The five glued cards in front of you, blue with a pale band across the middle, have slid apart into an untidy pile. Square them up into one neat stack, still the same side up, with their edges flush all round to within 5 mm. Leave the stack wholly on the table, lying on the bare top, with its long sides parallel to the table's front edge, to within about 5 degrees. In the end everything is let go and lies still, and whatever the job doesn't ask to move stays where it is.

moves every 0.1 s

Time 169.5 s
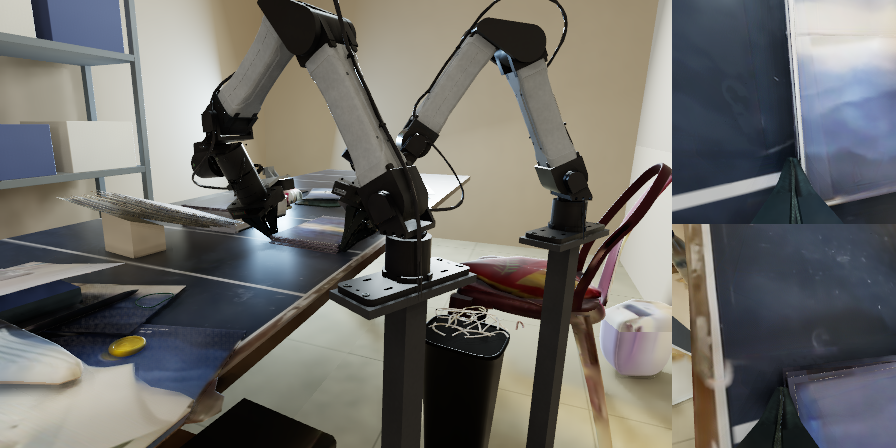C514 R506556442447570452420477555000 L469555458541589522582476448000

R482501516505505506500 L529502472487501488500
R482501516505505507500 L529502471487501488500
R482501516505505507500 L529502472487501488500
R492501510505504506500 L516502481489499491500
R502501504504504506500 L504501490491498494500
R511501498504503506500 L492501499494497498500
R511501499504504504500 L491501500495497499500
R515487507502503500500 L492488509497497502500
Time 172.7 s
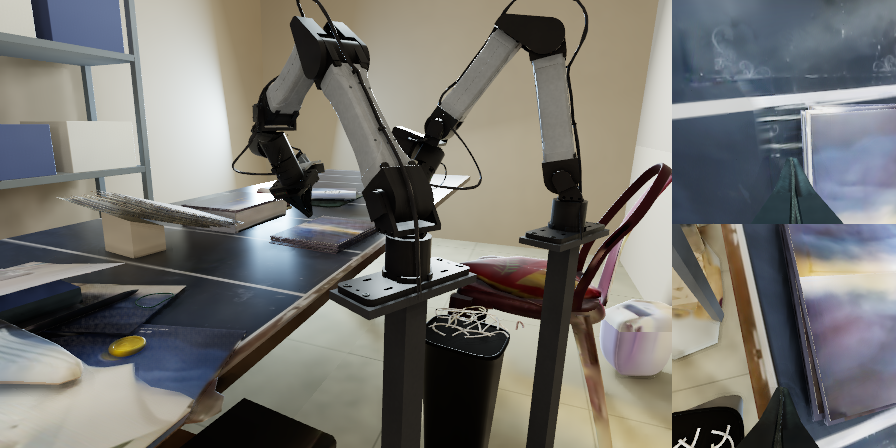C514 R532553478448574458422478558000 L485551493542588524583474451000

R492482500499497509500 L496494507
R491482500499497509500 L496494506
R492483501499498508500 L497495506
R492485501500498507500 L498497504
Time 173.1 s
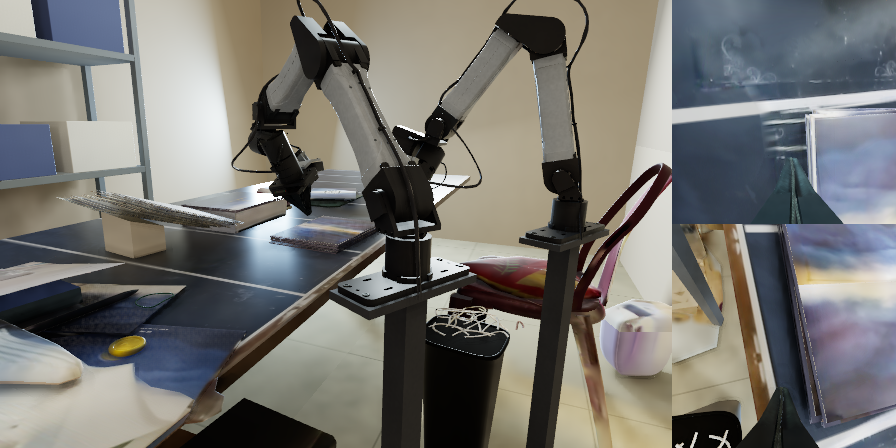C514 R531551478446571455421477557000 L484550494541588525584475451000

R493488502500499506500 L499498502
R494492501501499504500
R497497501
hold
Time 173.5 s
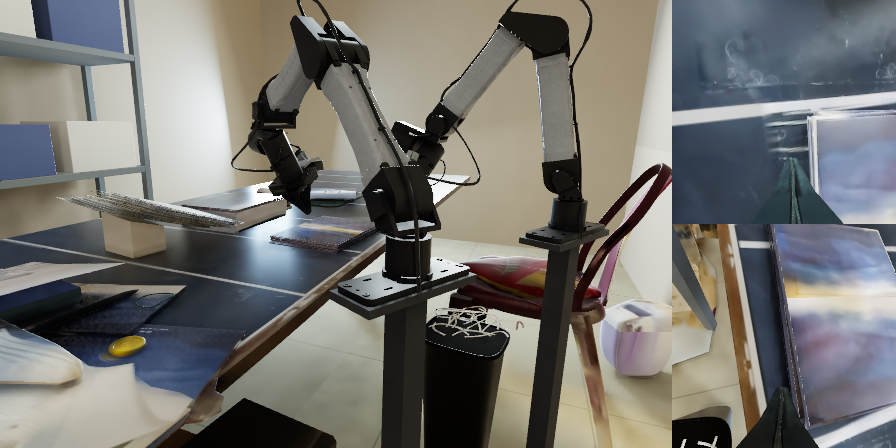C514 R530548478443569455422473556000 L484550495541588526584475451000

hold
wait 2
R501507501 L502505501
R502513501 L504510501
R502514501 L504511501
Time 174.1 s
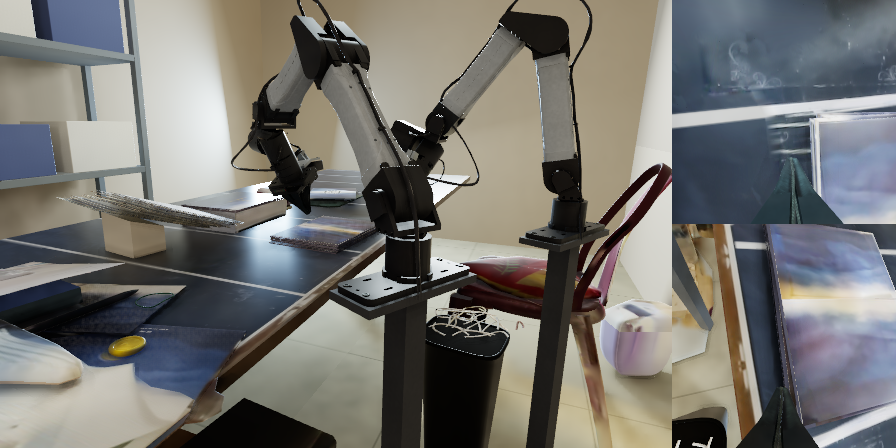C514 R528548479442568456423470556000 L484550496540587527584477451000

R504519500 L505514499
R507523498498501496500 L505516497
R508526497498501495500 L505517495497500498500
R508522497498501495500 L505515495497500498500
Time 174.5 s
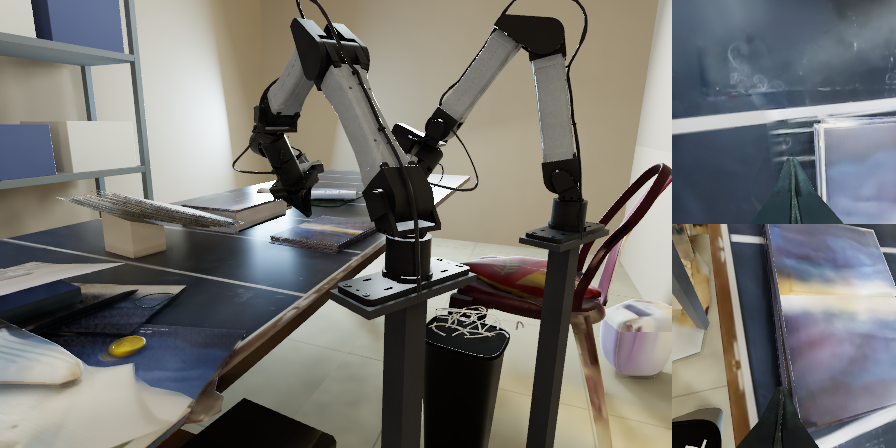C514 R528550479441568456423469556000 L484552496540587527584477451000

R508521498498501496500 L505514495
R508521498498501496500 L504514495
R509524497498501495500 L505515495
R509522497498501495500 L505514494
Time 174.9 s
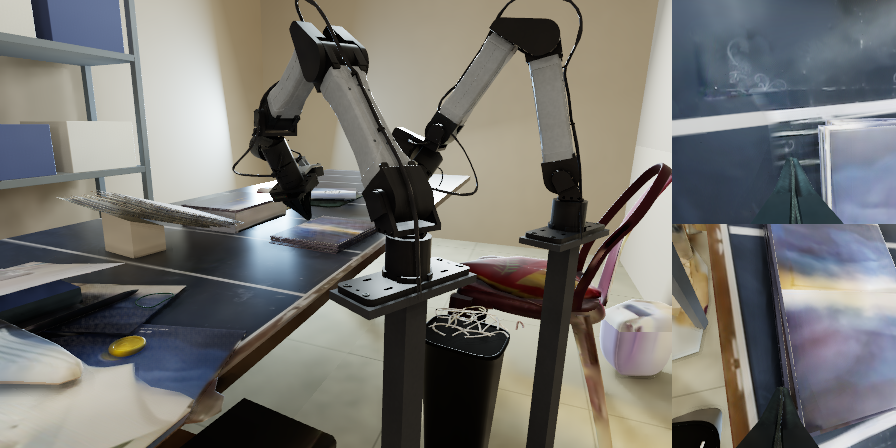C514 R528552479441568456423469556000 L484554496540587527584477451000

R508518497498501495500 L505512494
R508516497498501495500 L505510495
R508515497498501495500 L504509495
R509515497498501495500 L505509494
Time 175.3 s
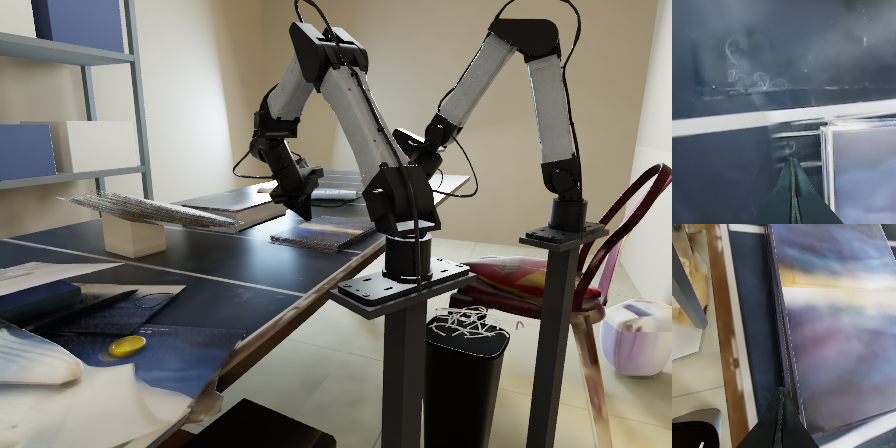C514 R528553479441568456423469556000 L484555496540587527584476451000

R509515497498501495500 L504508495
R508513497498501495500 L503505496
R505509499499501497500 L502503498
R503504500 L502503497
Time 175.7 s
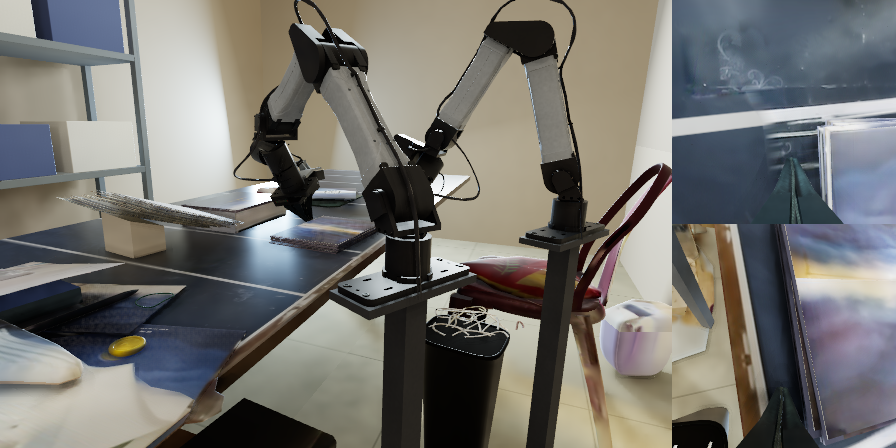C514 R529556479443569455422472556000 L485556496541587527584475451000

R502503500 L501503497
R503503500 L501503497
R503503500 L501503497
R503503500 L501503497
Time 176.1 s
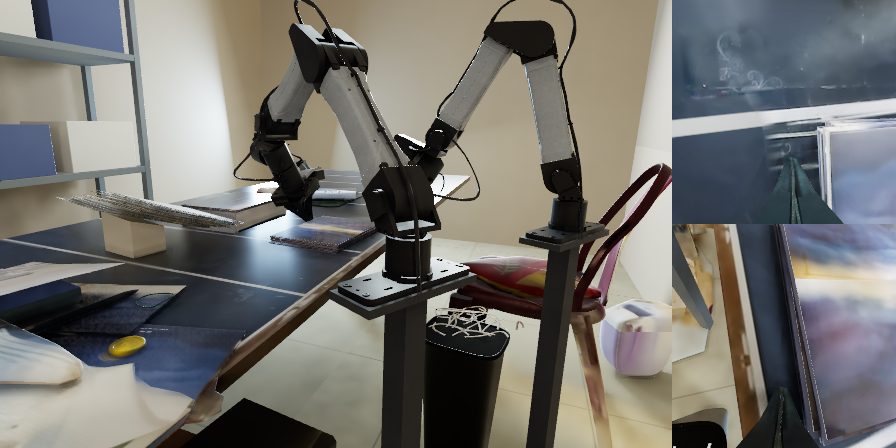C514 R529556479442568455422471556000 L485556496541587527584475451000

R503503500 L501503497
R503502500 L501501497
R503500500 L501499497
R498500503 L501499497498501499500
R492501505 L501499497
R487501507 L501499497498502497500
R483501509501501499500 L501499497498502496500
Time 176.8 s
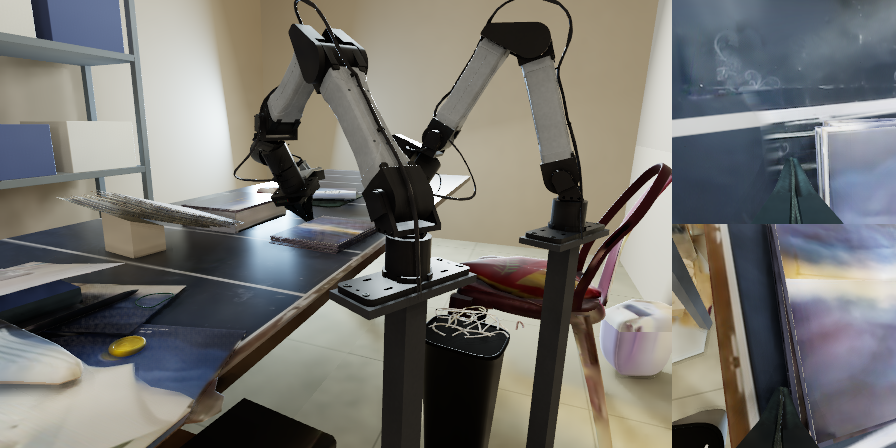C514 R527556480442568455422472557000 L485556496543587526583474451000

R483501509 L501499497498503496500
R483501509502502500500 L501499496499503496500
R481501511503502500500 L502500494499503495500
R480501512504502500500 L503500492498503495500
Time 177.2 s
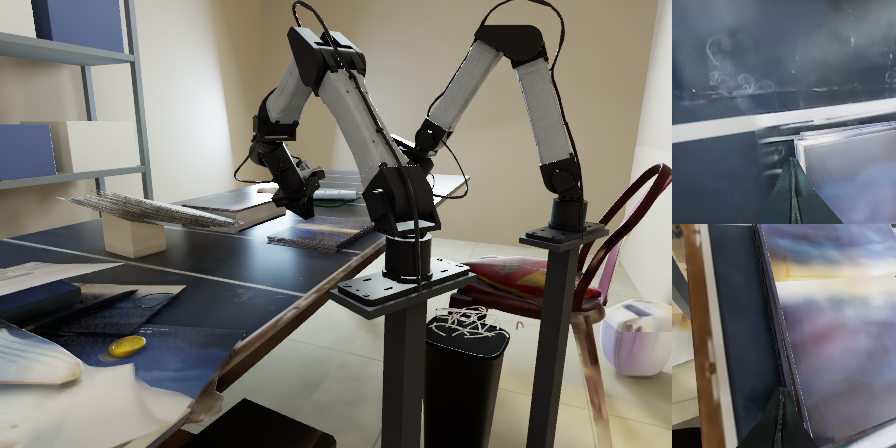C514 R524556481443568454423474558000 L486556496546585526581471449000

R482501511504501501500 L504500493498502496500
R481501511505501502500 L506500490497502495500
R480501512507501502500 L508501488497503495500
R477501513507501503500 L511501487496503494500
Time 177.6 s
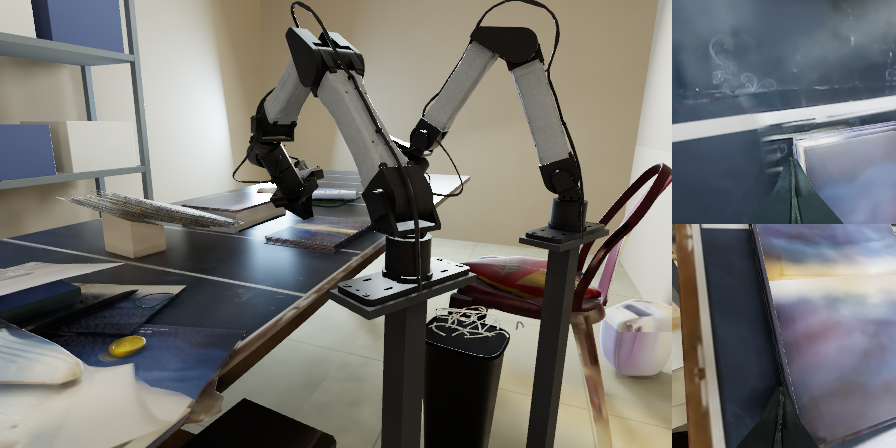C514 R522556481444568452422477559000 L485556496546585527581472448000

R478501513508502503500 L512501487496503494500
R478501515508502504500 L515501485495503493500
R476501516509502505500 L518501483495503492500
R473501517510502505500 L519502481494503491500
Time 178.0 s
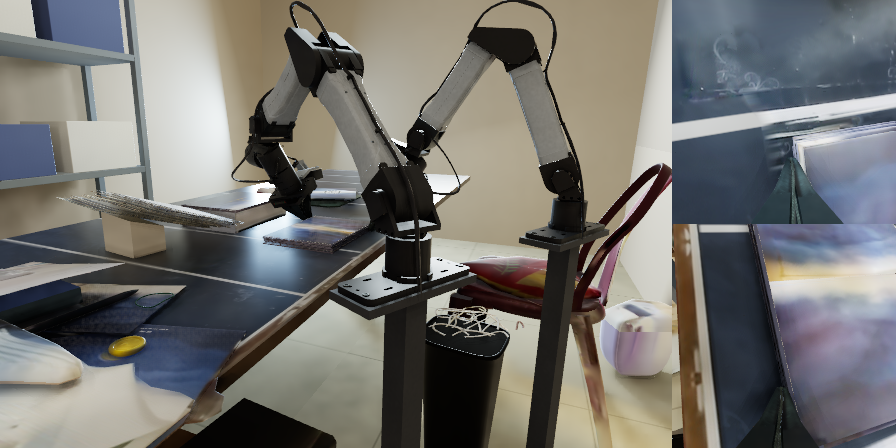C514 R522556481445568451422480559000 L484556496547584528581473447000

R472501518510502505500 L521502480493503491500
R472500519511502506500 L521502480492503492500
R473500519512502507500 L522502480492503492500
R473500519513502507500 L522502480491503492500
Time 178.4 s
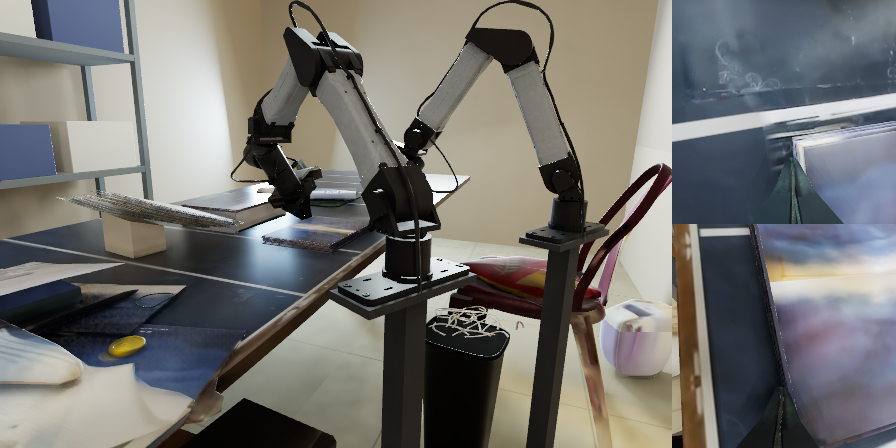C514 R521556480446568449421482559000 L484556496547583529580473447000

R473501519513502508500 L522502480491503492500
R473500519513502508500 L522502480491503492500
R473500519513502508500 L522502480491503492500
R473500519513502508500 L522502480491503492500
R473500519513502508500 L522502480491503492500
R486500512513502508500 L511502488491503492500
R499500504513502508500 L500502496491503492500
R511501496513502508500 L489502504491502492500
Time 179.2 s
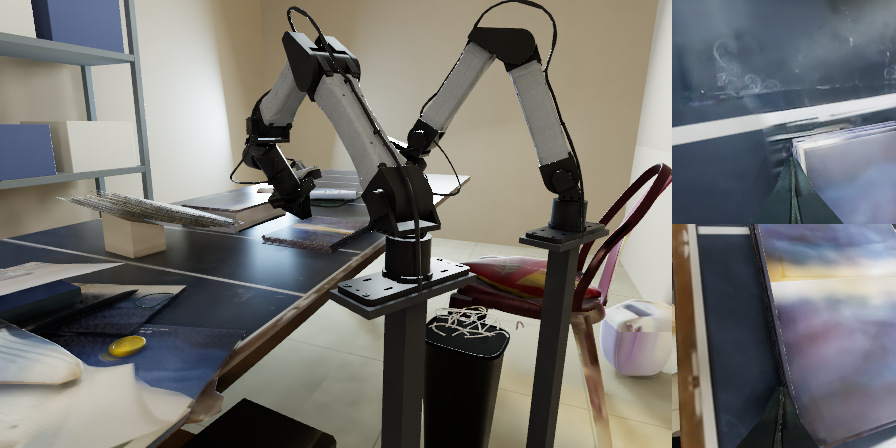C514 R521556480443567453423475559000 L484556497551582526578468446000

R511501496510502504500 L489502503493502494500
R509493497505507498500 L490494499494494498500
R504486499502512494500 L493487493492486502500
R505481500499516492500 L491482490491479503500
